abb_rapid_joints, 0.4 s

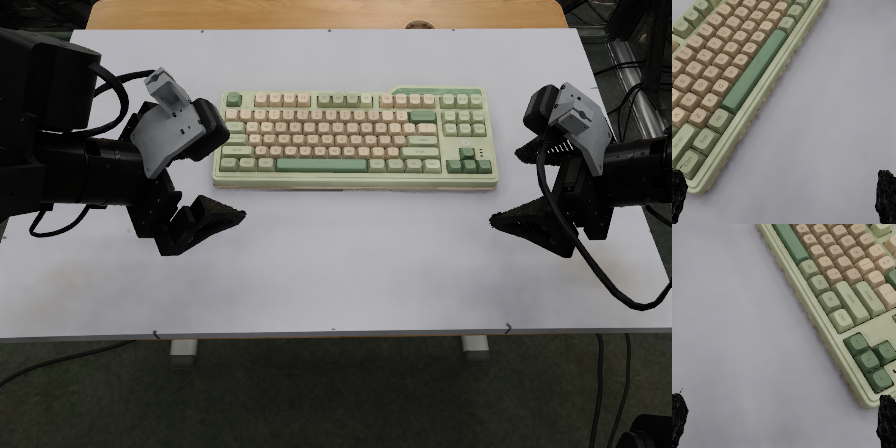R joints -7 77 46 -39 -44 -62, 282 -225 138, 33 66 -68, 89 -45 -1, 93. L joints -25 80 43 -10 27 29, 292 88 136, 35 -67 -65, -90 -44 -3, 93. Camera -15 -25 589, 49 -2 -87, -2 -100 2
T_ROB_R: MoveAbsJ [-6.8,77.4,46.3,-39.4,-44.3,-62.2], vmax, fine, tool0;
T_ROB_R: g_MoveTo 93.4;
T_ROB_L: MoveAbsJ [-24.6,80.4,43.3,-10.2,27.1,28.6], vmax, fine, tool0;
T_ROB_L: g_MoveTo 93.5;

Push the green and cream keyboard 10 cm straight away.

Stop;
